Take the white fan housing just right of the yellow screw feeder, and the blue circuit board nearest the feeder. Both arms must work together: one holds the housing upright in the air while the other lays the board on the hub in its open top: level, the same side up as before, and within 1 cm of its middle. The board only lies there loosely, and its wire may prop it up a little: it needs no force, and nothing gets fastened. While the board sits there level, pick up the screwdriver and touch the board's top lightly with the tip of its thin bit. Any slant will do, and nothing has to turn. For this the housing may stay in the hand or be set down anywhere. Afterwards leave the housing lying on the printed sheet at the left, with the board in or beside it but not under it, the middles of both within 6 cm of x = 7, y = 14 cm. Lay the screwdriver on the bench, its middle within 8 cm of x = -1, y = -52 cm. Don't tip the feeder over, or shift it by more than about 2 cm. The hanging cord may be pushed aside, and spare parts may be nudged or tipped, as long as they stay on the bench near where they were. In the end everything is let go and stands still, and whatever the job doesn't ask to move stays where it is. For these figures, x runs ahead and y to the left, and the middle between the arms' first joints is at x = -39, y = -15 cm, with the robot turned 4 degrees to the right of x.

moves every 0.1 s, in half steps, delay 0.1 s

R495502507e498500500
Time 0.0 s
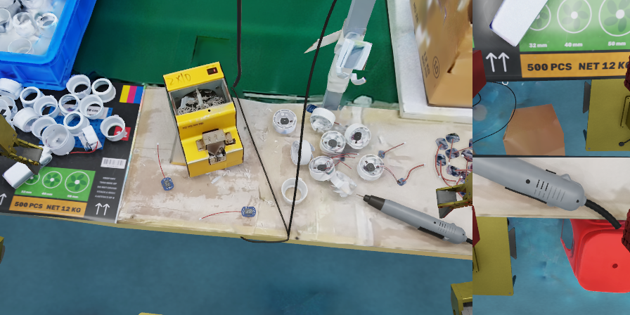C563 R603713327500600499600500491084e610684283 L392713352501600501599500487084e374684309

R489506529506500499500e498500502
R474512555514498498500e496502502
R458518575518496498500e492502503
R442522591522494500500e489502505
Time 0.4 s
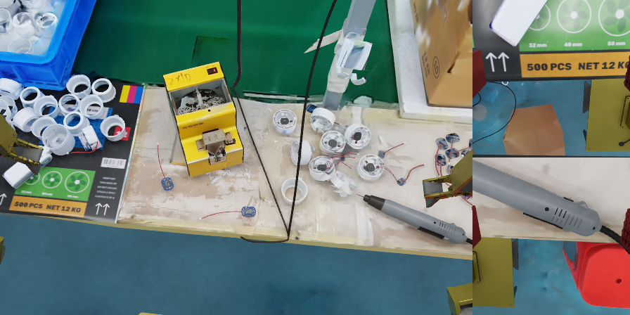C563 R596716338500600508600501495084e608684283 L392713352501600501599500487084e375684309

R429524602526492499500e485502506
R418524610528488499500e483502508
R406520611530486501500e481502508
R395516606532484500500e479502506
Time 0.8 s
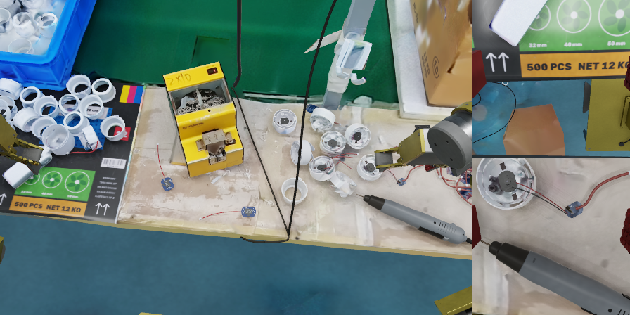C563 R576721362496596529600502505084e604685285 L392713352501600501599500487084e375684309

R388512597532480500500e479502506
R387506585530478501500e481502506
R389502569528480501500e481502506
R397498554526482501500e484502504
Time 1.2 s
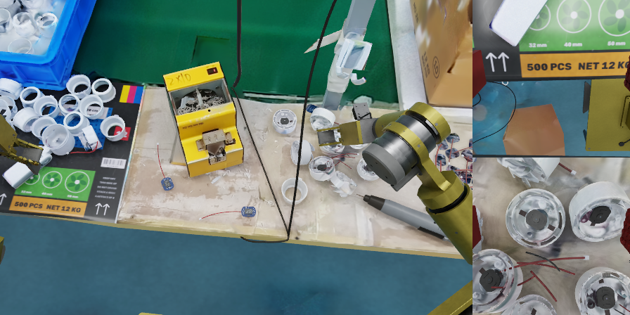C563 R549723381488586550598502521084e600686286 L392713352501600501599500487084e375684309

R410496540522482502500e488502503
R436496525514486502500e490500501
R470496515508494501500e496500500
R495496509e500500502
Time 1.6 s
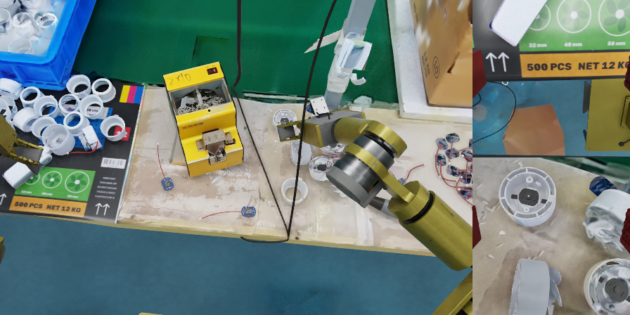C563 R532723386480579557595501532084e597686286 L392713352501600501599500487084e375684309

R507498505
R511498505
R511496505
R511496507
R511498507
R506498503
R504498502
hold
L505500506502504500500e498498502
L518500518504516498500e494494505
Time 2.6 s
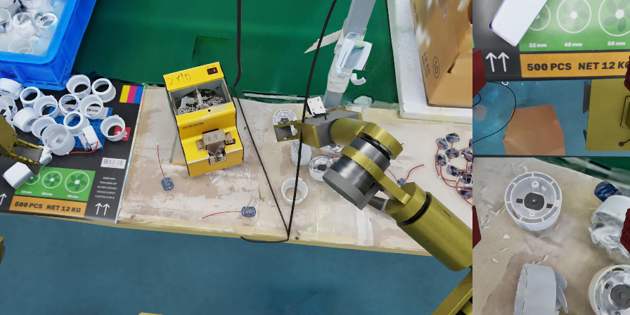C563 R532723386480579558595501532084e597686286 L392713353501600502599499486084e374683310

L538498532508530495500e489488509
L555498542511542495500e481482514
L572500546511552495500e478476517
L585504543511560493500e474472521
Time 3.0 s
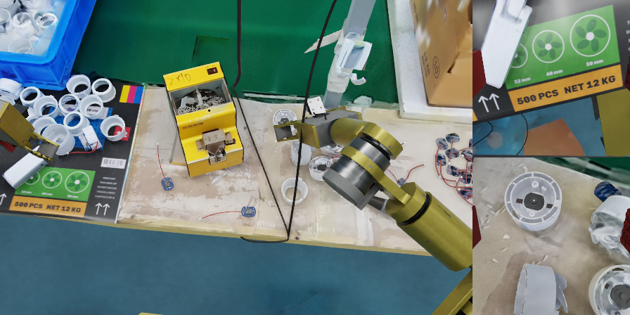C563 R532723386480579558595501532084e597686286 L404713362507599508589497455084e371680312

L596508534513566491500e472470519
L603512523511568489500e470466519
L603520507509568489500e468462520
L604524493509568487500e468462518
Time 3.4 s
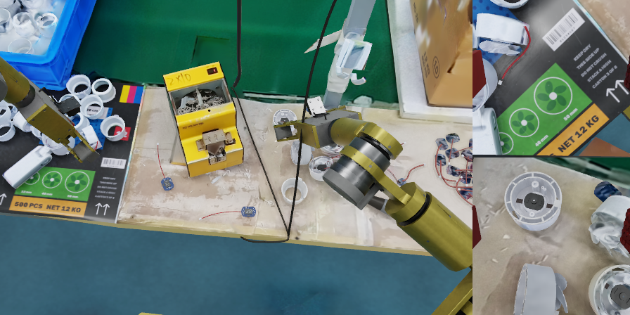C563 R532723386480579558595501532084e597686286 L428715367522597510554496416084e365673316

L591530482506562485500e470462515
L580532475504556485500e469462513
L567534470504550485500e473462513
L557532472502542486500e475464511
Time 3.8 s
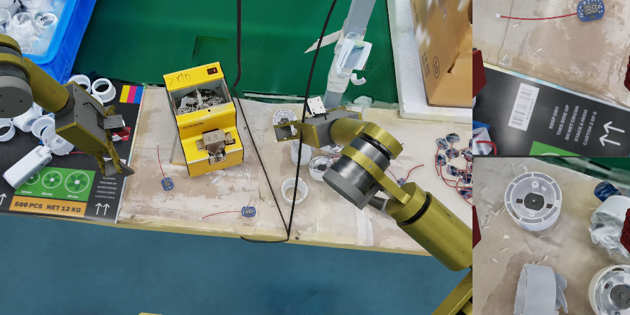C563 R532723386480579558595501532084e597686286 L448722361537593501510497401084e358665320

L540530476503532488500e477468509
L532526480503526488500e478474504
L522522483503520490500e484478504
L513516493503512492500e486484502
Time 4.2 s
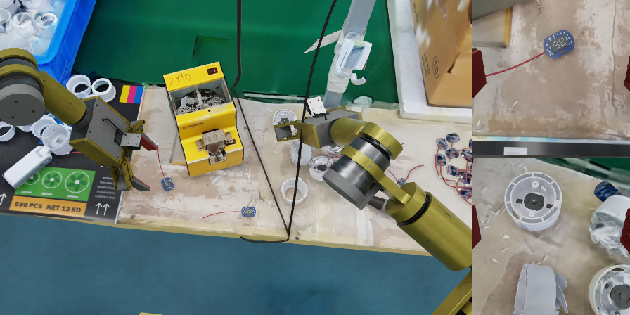C563 R532723386480579558595501532084e597686286 L456727357545589494488500401084e354660321

L504510496500506496500e494492501
L500504498e500496502
hold
hold
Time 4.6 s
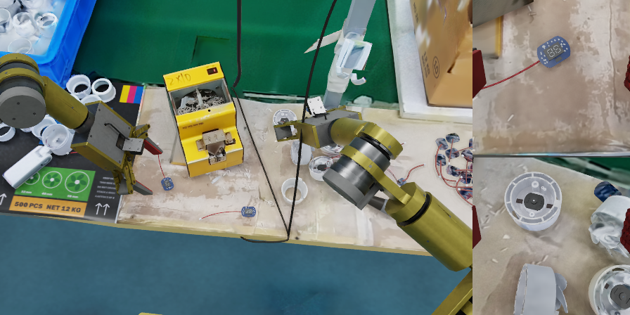C563 R532723386480579558595501532084e596686286 L457729356547588493485500401084e353658321

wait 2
R492508505502502500495 L506506499502500500495
R487514511502504500495 L512510499500498500495
R485518512502504500495 L514512498500496500492e523540489
R483518510502504502492 L516514498500496500492e526552483
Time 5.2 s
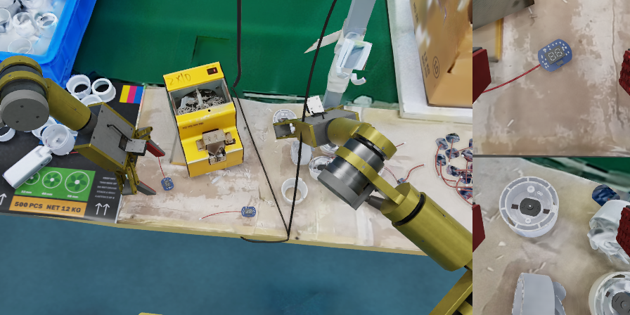C563 R531725389482578560596500529079e595687286 L458731357546589494487501401077e354660321

R483518510502504502492 L519516494498498498492
R483518512502504500492 L515516494500498500492
R483520510500504500492 L512516497500498500492e521534488
R487520509500504500493e475510493 L510518499500500500492e524540483
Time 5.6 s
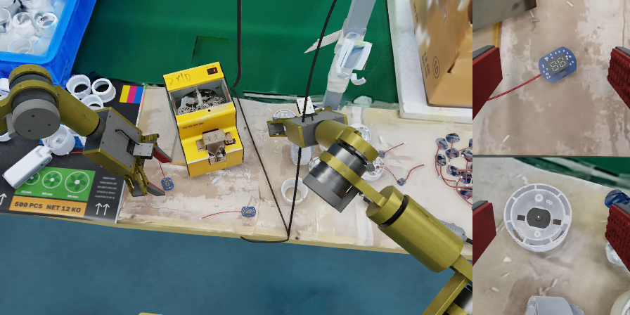C563 R528729391484577561597500525068e591688285 L461734356546588495489500401065e358667319

R491524509502502500494e483510490 L512516497500500500492
R492526505 L506514497500500500492
R498524504 L502512500500500500492
R498522504 L502510500500500500492e513522489
